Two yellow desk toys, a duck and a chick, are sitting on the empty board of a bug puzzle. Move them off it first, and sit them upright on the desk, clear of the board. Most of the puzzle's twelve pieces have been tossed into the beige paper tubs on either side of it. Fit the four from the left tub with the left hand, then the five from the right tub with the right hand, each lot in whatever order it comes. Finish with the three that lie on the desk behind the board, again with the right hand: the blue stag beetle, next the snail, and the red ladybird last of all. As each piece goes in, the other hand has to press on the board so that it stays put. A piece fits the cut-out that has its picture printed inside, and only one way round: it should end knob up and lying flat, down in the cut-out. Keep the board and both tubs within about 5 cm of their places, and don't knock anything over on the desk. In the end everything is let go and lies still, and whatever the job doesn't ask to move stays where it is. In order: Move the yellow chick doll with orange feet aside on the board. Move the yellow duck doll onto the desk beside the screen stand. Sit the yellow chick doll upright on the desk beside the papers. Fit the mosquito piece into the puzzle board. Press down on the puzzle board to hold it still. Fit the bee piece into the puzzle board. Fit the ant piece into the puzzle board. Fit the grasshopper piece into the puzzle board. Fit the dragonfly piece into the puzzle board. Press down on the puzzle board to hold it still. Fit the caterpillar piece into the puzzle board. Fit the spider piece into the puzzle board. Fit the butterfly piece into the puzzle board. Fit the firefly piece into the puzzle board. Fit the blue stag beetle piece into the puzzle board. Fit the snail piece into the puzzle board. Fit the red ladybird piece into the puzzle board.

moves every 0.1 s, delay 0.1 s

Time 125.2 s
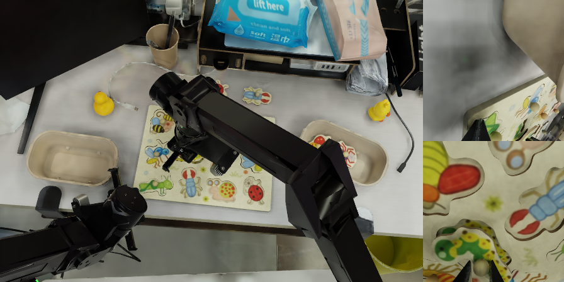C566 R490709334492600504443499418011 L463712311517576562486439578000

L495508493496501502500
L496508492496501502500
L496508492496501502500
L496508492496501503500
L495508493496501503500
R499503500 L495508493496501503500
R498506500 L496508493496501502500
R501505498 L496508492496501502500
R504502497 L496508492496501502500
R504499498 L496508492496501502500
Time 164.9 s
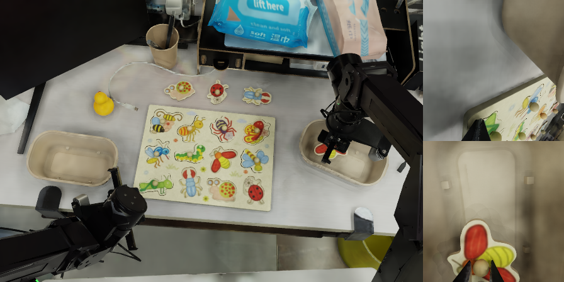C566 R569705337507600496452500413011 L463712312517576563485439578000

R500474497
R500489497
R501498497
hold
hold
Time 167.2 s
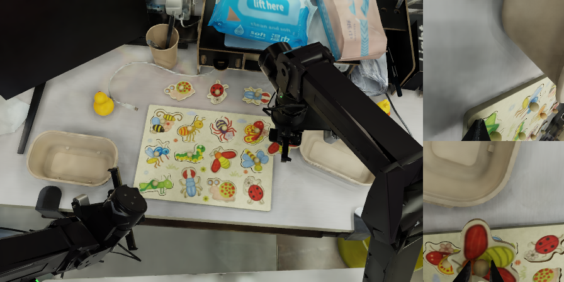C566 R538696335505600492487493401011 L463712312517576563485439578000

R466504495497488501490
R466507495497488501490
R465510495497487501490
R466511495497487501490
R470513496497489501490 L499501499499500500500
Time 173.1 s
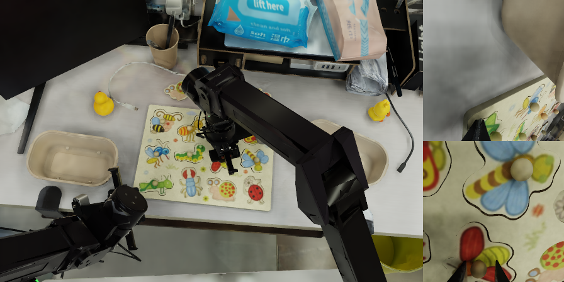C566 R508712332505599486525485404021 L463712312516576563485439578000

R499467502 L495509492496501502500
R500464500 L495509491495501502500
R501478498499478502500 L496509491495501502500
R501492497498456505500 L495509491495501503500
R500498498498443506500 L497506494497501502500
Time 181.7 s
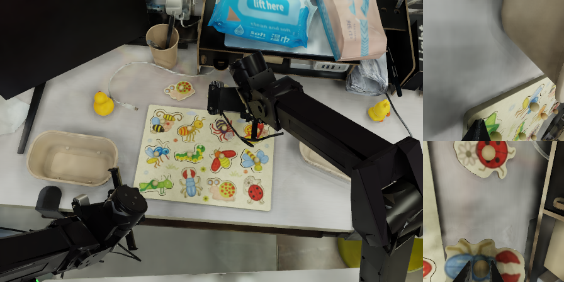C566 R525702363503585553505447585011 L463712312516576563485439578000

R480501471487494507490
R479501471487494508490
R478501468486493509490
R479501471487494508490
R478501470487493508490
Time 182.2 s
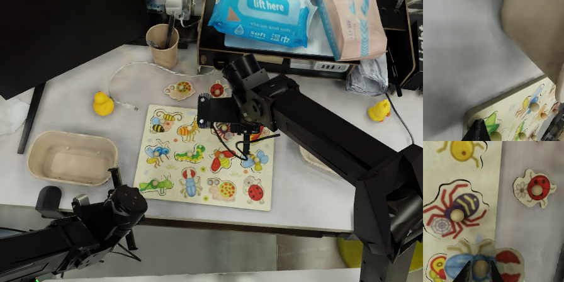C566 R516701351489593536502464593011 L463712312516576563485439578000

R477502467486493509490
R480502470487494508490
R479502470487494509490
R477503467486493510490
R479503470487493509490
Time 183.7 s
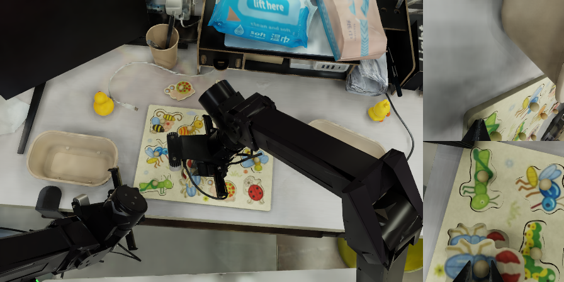C566 R492703320453588489484504599011 L463712312517576563485439578000

R495512491495498502490 L497507493496501502500
R496511491496498502490 L496507493496501502500
R496510490496498503490 L496508493496501502500
R496510491496498503490 L496508492496501502500
R495510491495498502490 L496509491496501502500
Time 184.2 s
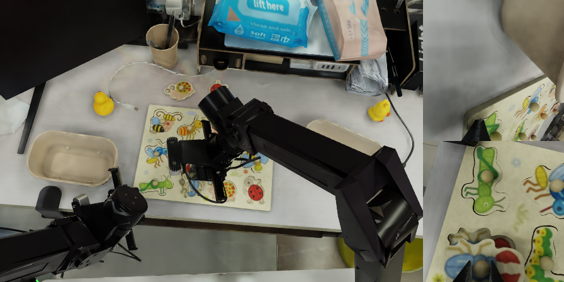C566 R491707319452587487483505598011 L463712312516576563485439578000

R496508492496499502490 L495509491495501502500
R497506492496499502490 L495509492495501502500
R497503494497499502490 L495509491495501503500
R497502494497499502490 L496509491495501502500
R498502493496499501490 L495509491495501502500
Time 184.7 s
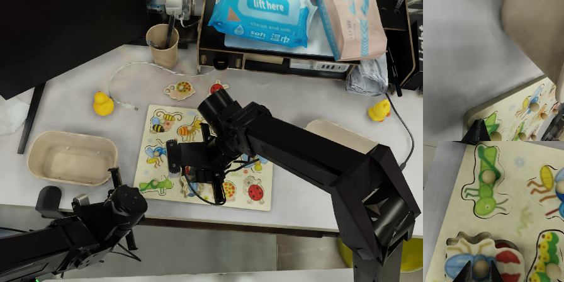C566 R491709318451586486483506598011 L463712312516576563485439578000

R498503493496499501490 L495509492496501502500
R499503494497499501490 L496509491495501503500
R500501497 L496509491495501503500
L495509492496501503500
L495509492496501502500
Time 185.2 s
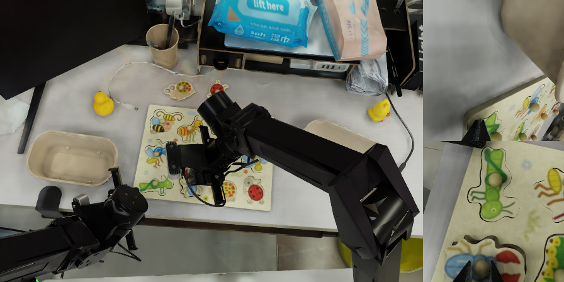C566 R490709317450585483482508598011 L463712312516576563486439578000

L495509492496501502500
L495509491495501502500
L496509491495501502500
L496509491495501502500
R500504501 L496509491495501502500
R501508501 L495509491495501502500
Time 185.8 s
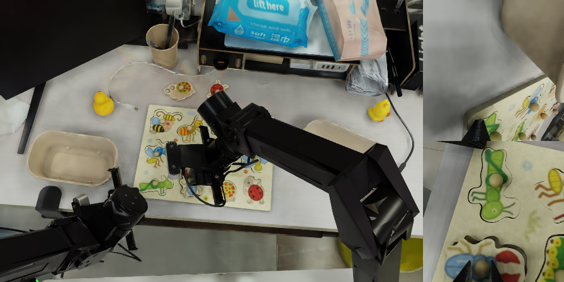C566 R490709316450585483482509598011 L463712312516576563485439578000

R498506503 L495509491495501502500
R495502504 L496509491495501502500
R496501503 L496509491495501503500
R498501502 L495509491495501503500
R498502501501500499509 L495509492496501502500
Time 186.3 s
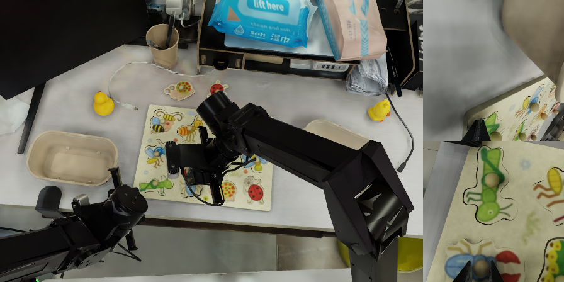C566 R490711317450585482482510598011 L463712312516576563485439578000

R498503501 L495509492496501502500
R500504501 L495509491496501502500
R502506500 L496509491495501502500
R502506500501500498500 L495509492495501503500
R502504500 L495509492495501503500
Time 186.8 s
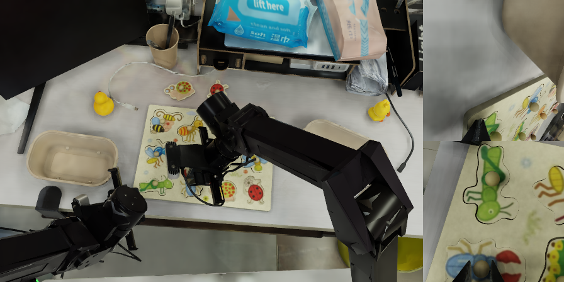C566 R490712317450585482482510598012 L463712312517576563485439578000

R501502501501500499514 L495509491495501502500
R500501501 L496509491496501502500
R500500501502500500496 L496509491496501502500
R501501502502500499491 L495509492495501503500
R502501501502500499495 L495509492495501503500
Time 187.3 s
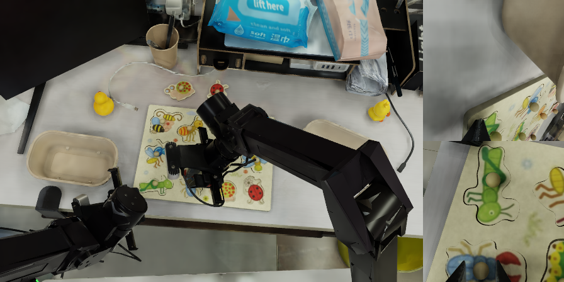C566 R489712317449584482481510598018 L463712312516576563485439578000

R502501500 L495509491495501502500
R502501501 L496509491496501502500
R502501501 L496509491495501502500
R502501501 L495509492495501502500
L495509491495501502500
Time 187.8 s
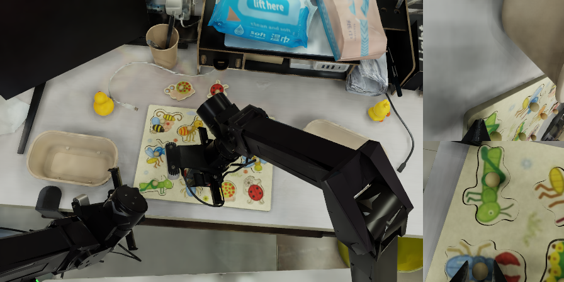C566 R490712317449584482481509598015 L463712312516576563485439578000

L496509491495501502500
L496509491495501502500
L495509491496501503500
L495509491496501503500
L495509492495501502500
L495509492495501502500
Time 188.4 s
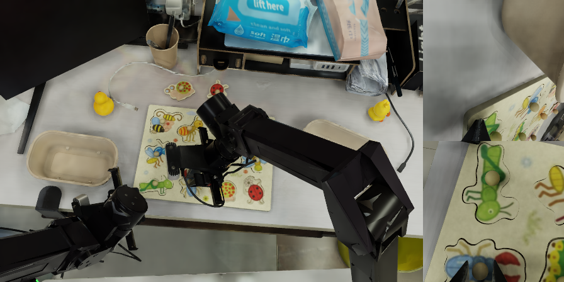C566 R490712317450585483481509598015 L463712312516576563485439578000

L496509491495501502500
R500498500500500500510 L496509491495501502500
R500495500500500500510 L496509491495501502500
R499481500500500500506 L495509491495501503500
R499467501 L495509491495501503500
R496461500 L495509492496501502500
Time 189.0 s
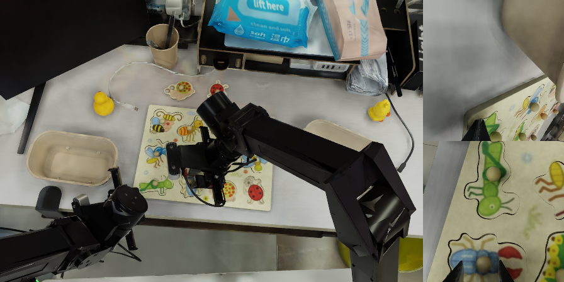C566 R491709317452586484482509598024 L463712312516576563485439578000

R496475498487520498500 L495509492496501502500
R497490496475539494500 L496509492496501502500
R497495497468551491500 L497506494497501502500
R496495498466555491500 L499503497498501501500
R496495499466556491500 L500501499499500500500
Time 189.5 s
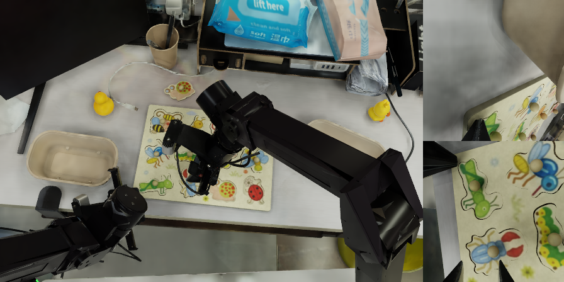C566 R491702318452586484529533590024 L463712312516576563485439578000

R496496499466556491500 L501499501500500499500
R494497515485539496500 L501499501
R493499530503521500500
R492499541515511502500
R492500542518508502500
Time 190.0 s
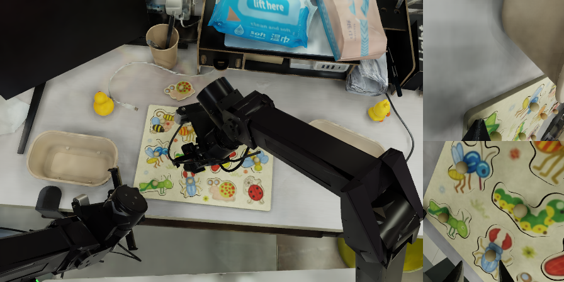C566 R491702324453588494577544547024 L463712312516576563485439578000

R492500542519507502500
R493501542519506502500
R493501543519506503500
R492500543519506503500
R492499543519506503500
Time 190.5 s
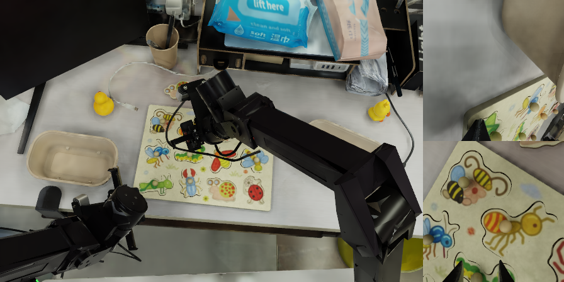C566 R490704343455586525583529549024 L463712312516576563485439578000

R492498543520505503500
R493497528513503503500
R493496525512502503500
R493496525512502504500
R494497527513503503500
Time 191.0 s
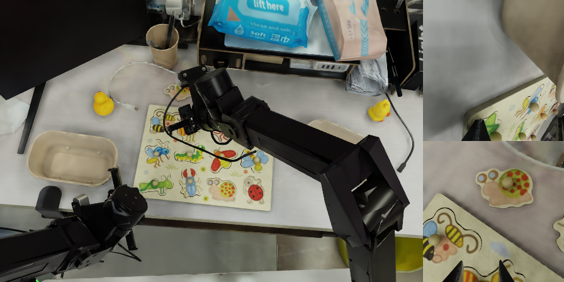C566 R489705358458577547586518548024 L463712312516576563485439578000

R494496518509502503500
R494495515508501503500
R493495515508500503500
R494497515507500503500
R495496513506500503500
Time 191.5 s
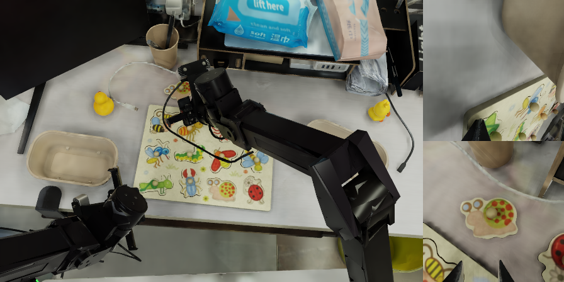C566 R489706365459571558588512547024 L463712312516576563485439578000

R494494512506501503500
R494493512506501503500
R494494512506500503500
R493494512506500503500
R494493509505500503500
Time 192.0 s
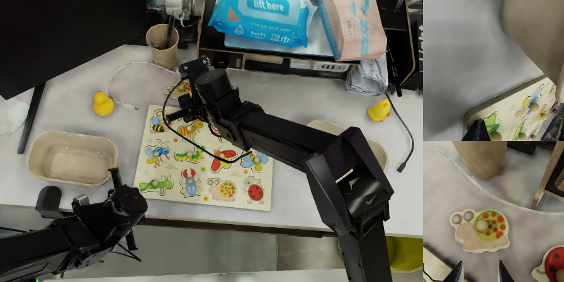C566 R489707369461567563589510545024 L463712312516576563485439578000

R494492506504499503500
R494493504503499503500
R494494503502499502500
R495494503
R495495502
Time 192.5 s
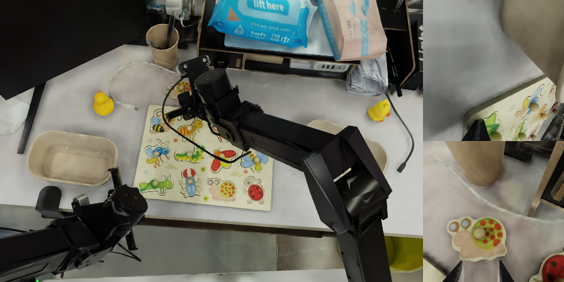C566 R489706370461565565589509545024 L463712312516576563485439578000

R495496501
R496497501
R497498501
R498499500
hold
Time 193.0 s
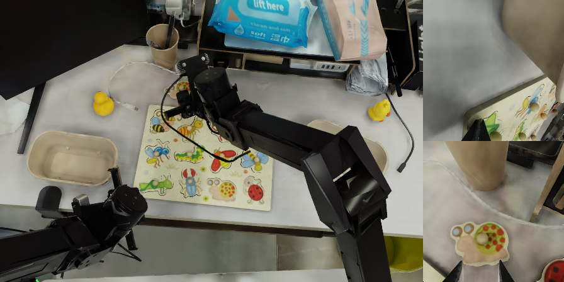C566 R488705371460564566589509545024 L463712312516576563485439578000

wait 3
R497503504499498496500
R495507508497497492500
R495512507496496489500
R496515505495495487500
R497520506496497491500
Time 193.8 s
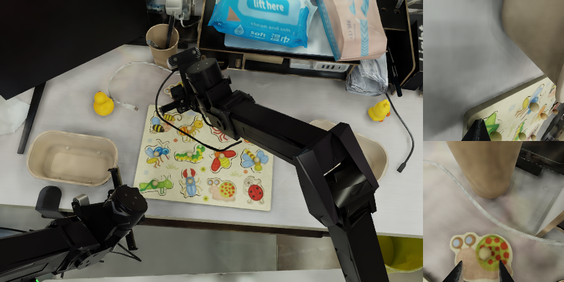C566 R485707375462568562587504549024 L463712312516576563485439578000

R498523507498499495500
R500518504
R501508503
R503505501
R504505500
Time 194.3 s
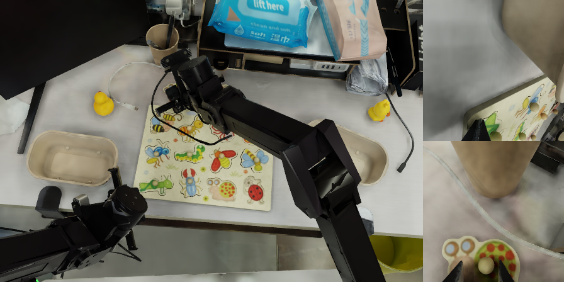C566 R482712377463571560586500552024 L463712312516576563485439578000

R505505499499501498493
R505505499499501498493
R505504499499501498478
R504504498498500499481
R502504496498500499489
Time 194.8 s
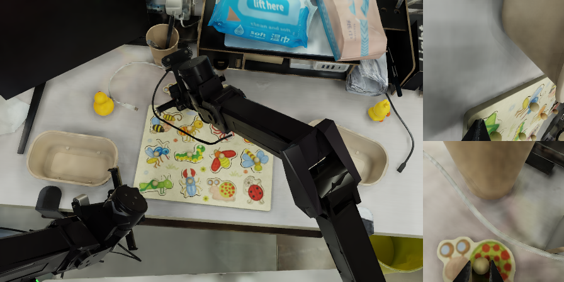C566 R483712378464571561586500551011 L463712312516576563485439578000

R502503496498500499490
R502493497498500499490
R501484497
R504474494
R505464492
R500467497503500503490
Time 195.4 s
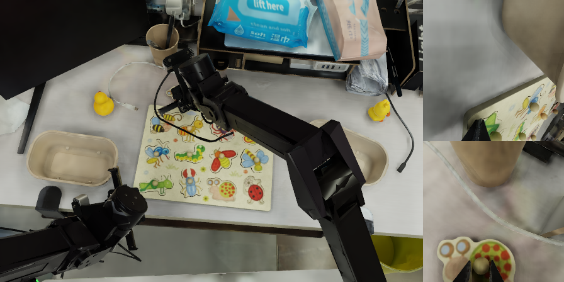C566 R485710375467575557586499551011 L463712312516576563485439578000

R496478503504500504490
R496489503503500503490
R495489504503500503490
R494487505504500503490
R494486505504500503490
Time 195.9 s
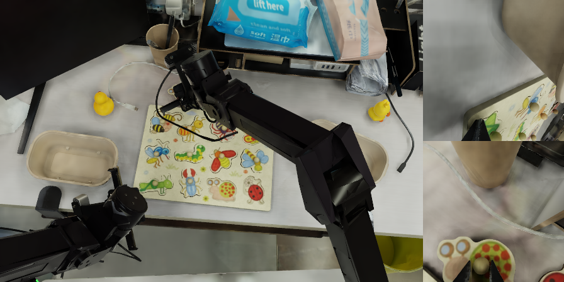C566 R486706373467575557586499551011 L463712312516576563485439578000

R495487505503500503490
R497490504502500502490
R498494502
R500498501
hold
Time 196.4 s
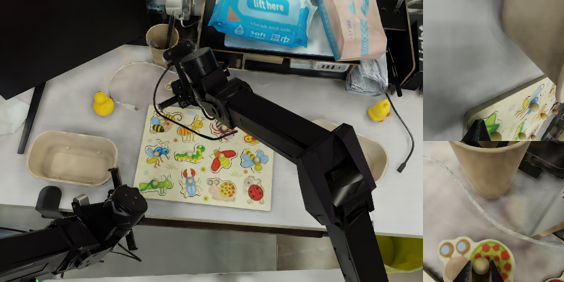C566 R485704375465573559586499551011 L463712312516576563485439578000

hold
R505500486499504501490
R511500473498509502490
R512501467498511502490
R513502467498512502490
R516503467497513501490
R515503468497513501490
